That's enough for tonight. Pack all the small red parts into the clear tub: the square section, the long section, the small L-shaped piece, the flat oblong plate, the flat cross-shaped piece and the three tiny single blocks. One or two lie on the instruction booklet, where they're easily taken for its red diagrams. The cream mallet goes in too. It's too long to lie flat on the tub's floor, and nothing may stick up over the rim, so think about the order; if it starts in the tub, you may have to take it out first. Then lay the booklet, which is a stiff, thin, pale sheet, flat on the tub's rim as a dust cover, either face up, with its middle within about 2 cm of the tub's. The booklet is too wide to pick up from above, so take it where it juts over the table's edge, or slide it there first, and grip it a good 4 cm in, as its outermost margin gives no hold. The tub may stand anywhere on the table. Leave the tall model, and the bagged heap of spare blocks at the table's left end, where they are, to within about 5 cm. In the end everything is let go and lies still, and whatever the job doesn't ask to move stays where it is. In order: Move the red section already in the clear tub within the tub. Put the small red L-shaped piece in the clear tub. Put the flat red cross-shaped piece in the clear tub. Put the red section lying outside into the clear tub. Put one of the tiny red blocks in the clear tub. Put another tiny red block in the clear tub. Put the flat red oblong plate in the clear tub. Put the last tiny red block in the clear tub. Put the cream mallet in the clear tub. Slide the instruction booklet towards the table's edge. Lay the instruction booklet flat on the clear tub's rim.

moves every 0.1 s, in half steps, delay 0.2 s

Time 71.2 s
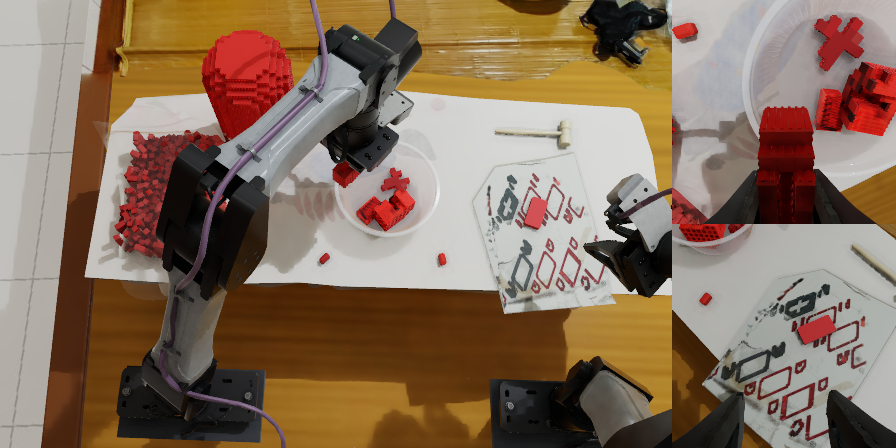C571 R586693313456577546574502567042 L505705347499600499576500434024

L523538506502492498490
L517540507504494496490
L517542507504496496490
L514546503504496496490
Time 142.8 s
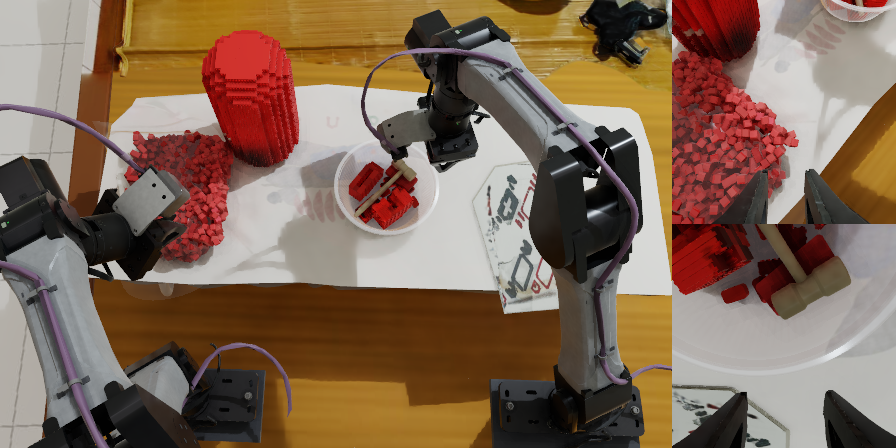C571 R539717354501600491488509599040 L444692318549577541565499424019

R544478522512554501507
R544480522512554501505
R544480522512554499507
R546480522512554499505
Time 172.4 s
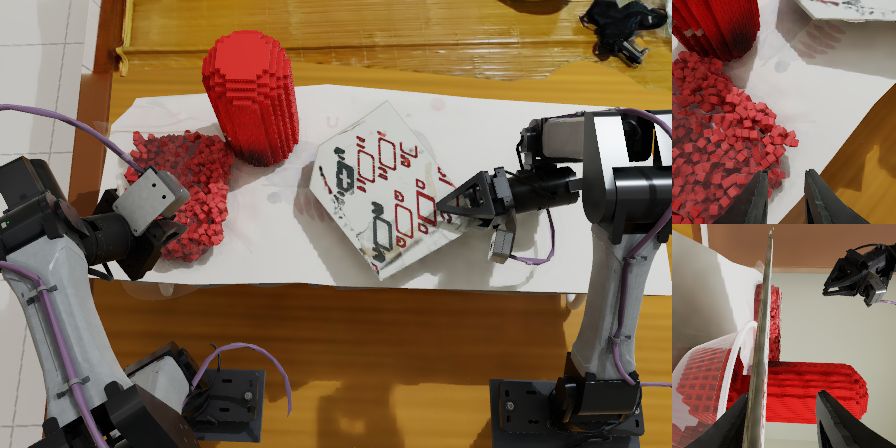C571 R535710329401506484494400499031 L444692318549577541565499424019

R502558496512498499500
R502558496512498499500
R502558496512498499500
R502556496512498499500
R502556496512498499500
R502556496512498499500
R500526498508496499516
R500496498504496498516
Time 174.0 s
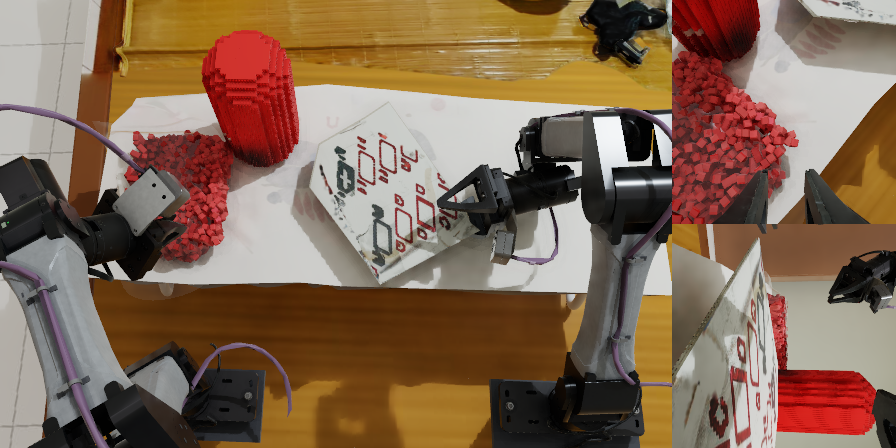C571 R535711328402508480492400502089 L444692318549577541565499424019

R498500504516498499500
R498498504514498499500
R498498504516498501500
R499498506514498501500
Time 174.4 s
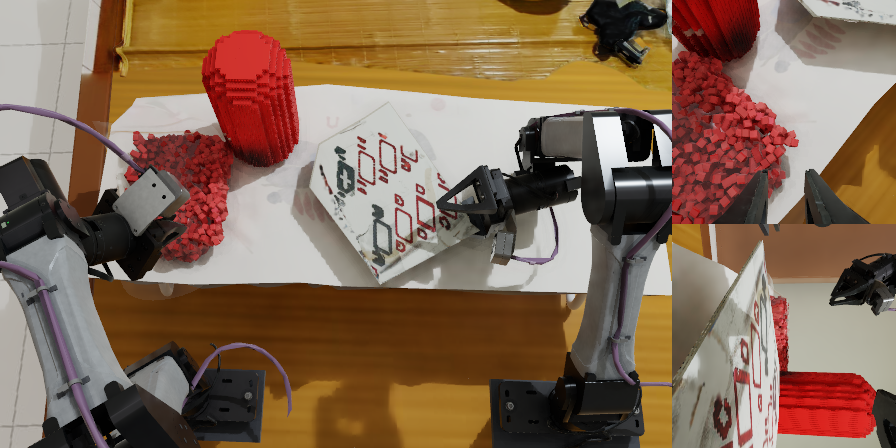C571 R535712328403508479491400502089 L444692318549577541565499424019

R499498506514498501500
R511494513514502501500
R524490520514508501500
R547490534514518499500
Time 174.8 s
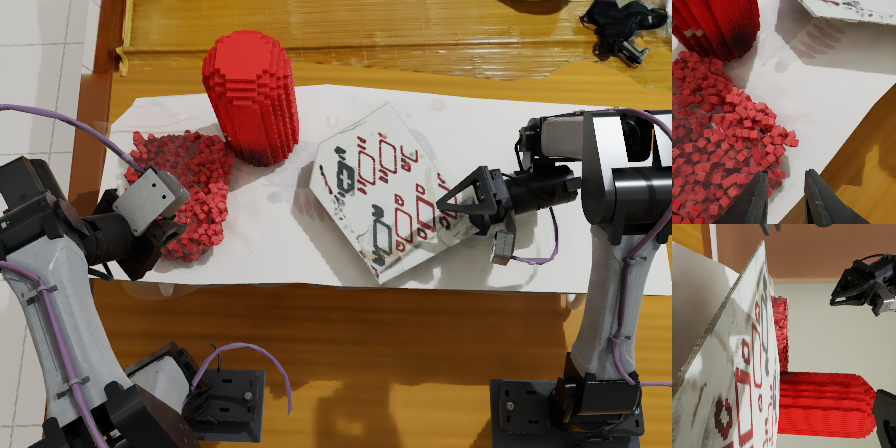C571 R535712328403509479491400501089 L444692318549577541565499424019

R568490546512526499500
R500500500500500500500
R500500500500500500500
R487496491
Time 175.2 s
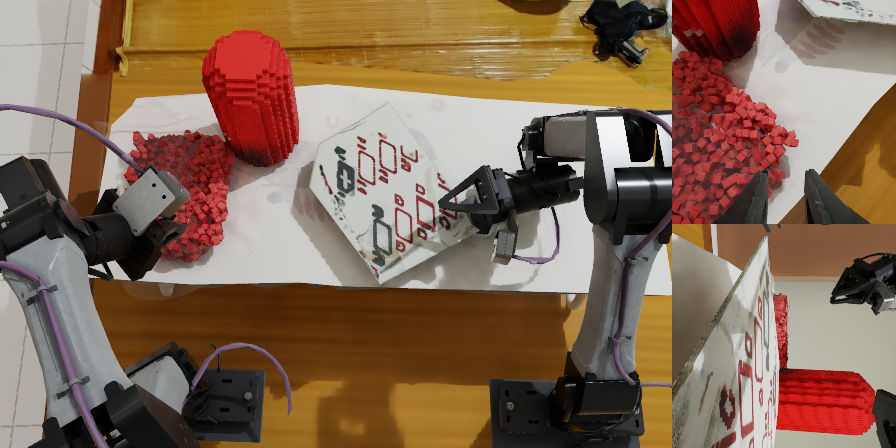C571 R537712329402509482491400499089 L444692318549577541565499424019

R481494486496492500500
R485492489496494500500
R481492488
R485492489
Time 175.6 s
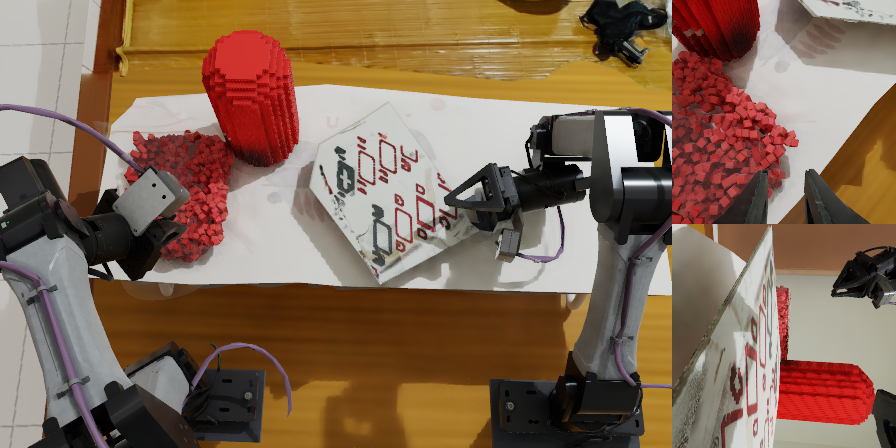C571 R538712330402509483491400498089 L444692318549577541565499424019

R487492491
R489492493
R491492493
R491492493
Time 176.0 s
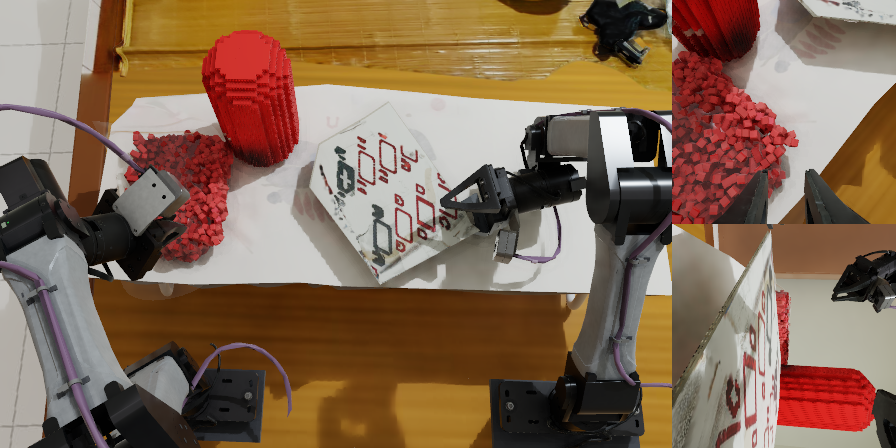C571 R537712329402509481491400499089 L444692318549577541565499424019

R493486493502496500500
R493482491504492498500
R493484487505488494500
R495484486509484491500
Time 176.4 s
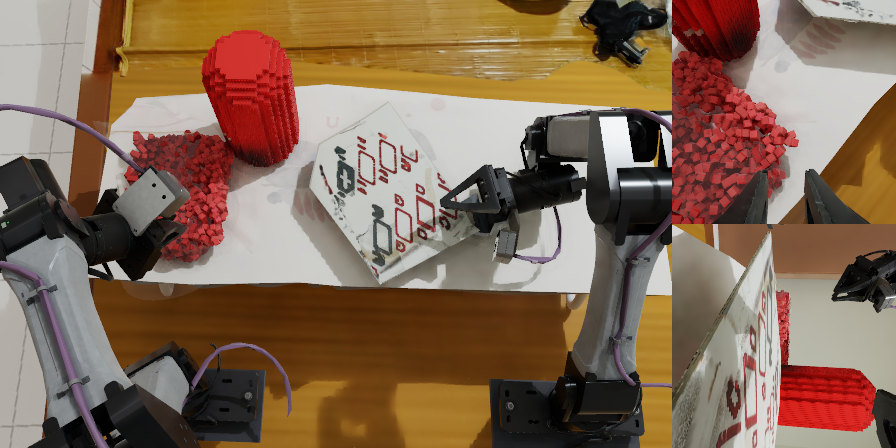C571 R537713329402510481491400499089 L444692318549577541565499424019

R497482490507486493500
R500478496508490495500
R500474500506494497500
R500472502
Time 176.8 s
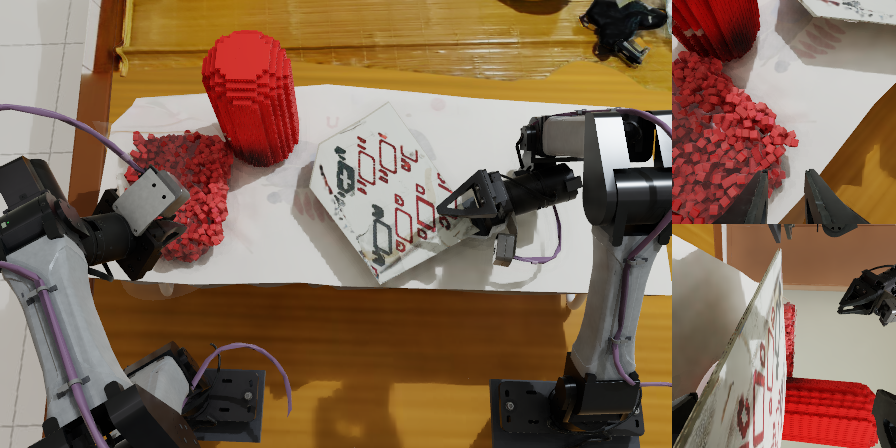C571 R536714327404513476488401497089 L444692318549577541565499424019

R500470504
R500470504
R501470506
R501470506
R501470506
R501470506
R501470506
R500470504
R502472502
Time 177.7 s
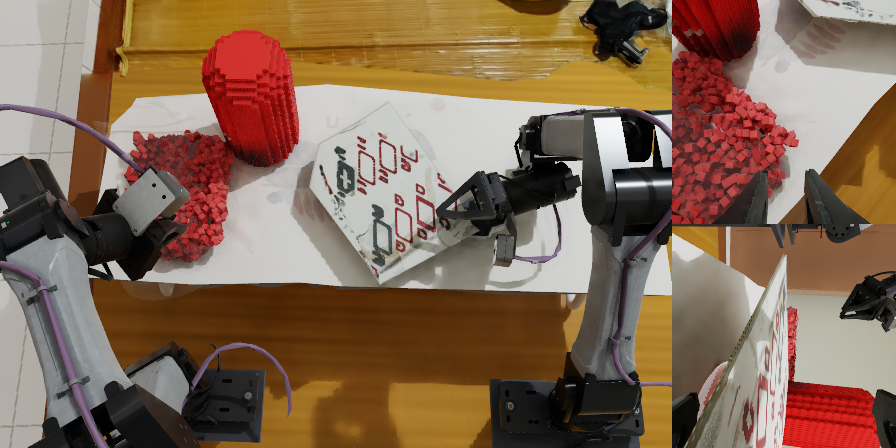C571 R536714327404514474487401495089 L444692318549577541565499424019

R502472500
R502472500
R502472500
R502474502
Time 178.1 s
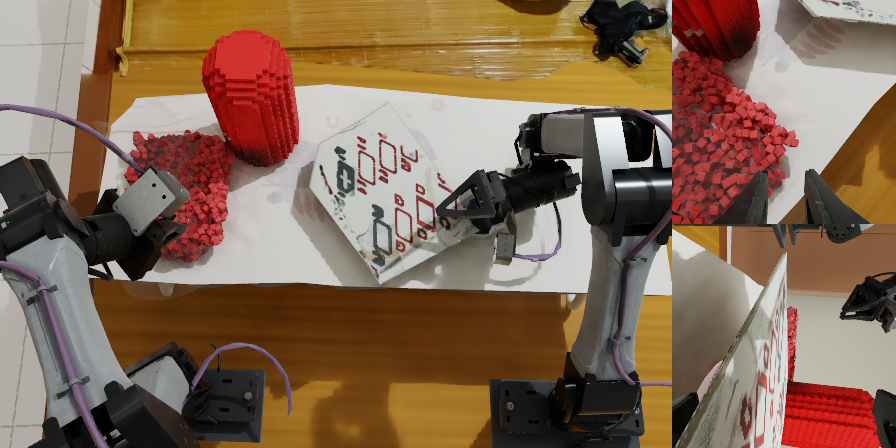C571 R536714327405514474487401495089 L444692318549577541565499424019

R500474502
R500474502
R502474500
R502474500
R502474500
R502474500
R502474500
R500476500
R500484500
R500494500
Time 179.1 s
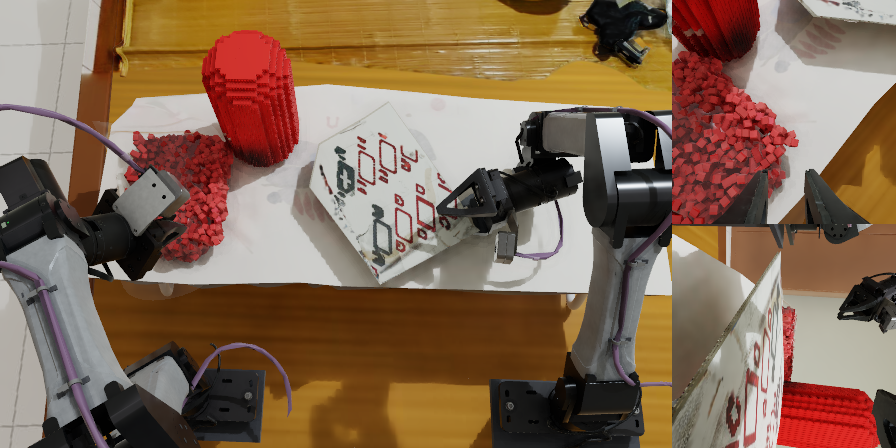C571 R536712327405514474487401494089 L444692318549577541565499424019

R513498509500506500500
R525498516500512500500
R549498528500520500500
R569496536500528500500
